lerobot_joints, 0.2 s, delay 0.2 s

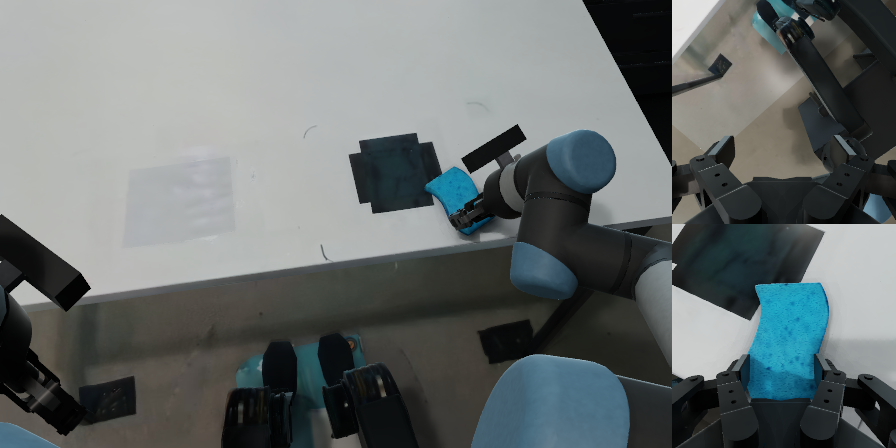R joints -204 -71 110 -145 -71 -49, 636 -290 21, 37 20 -91, 47 -88 0, 55. L joints -205 -113 100 -74 -90 17, 329 243 294, -4 3 -100, -67 -74 1, 85. Camera 136 -9 856, 51 -6 -86, -12 -99 0
{"right_j1.pos": -203.6, "right_j2.pos": -71.4, "right_j3.pos": 110.4, "right_j4.pos": -144.9, "right_j5.pos": -70.6, "right_j6.pos": -48.9, "right_grip.pos": 64, "left_j1.pos": -205.0, "left_j2.pos": -113.3, "left_j3.pos": 99.8, "left_j4.pos": -73.8, "left_j5.pos": -89.8, "left_j6.pos": 17.0, "left_grip.pos": 100}

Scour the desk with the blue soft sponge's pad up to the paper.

{"right_j1.pos": -203.7, "right_j2.pos": -71.7, "right_j3.pos": 110.2, "right_j4.pos": -144.4, "right_j5.pos": -70.5, "right_j6.pos": -49.0, "right_grip.pos": 17, "left_j1.pos": -205.0, "left_j2.pos": -113.3, "left_j3.pos": 99.8, "left_j4.pos": -73.8, "left_j5.pos": -89.8, "left_j6.pos": 17.0, "left_grip.pos": 100}
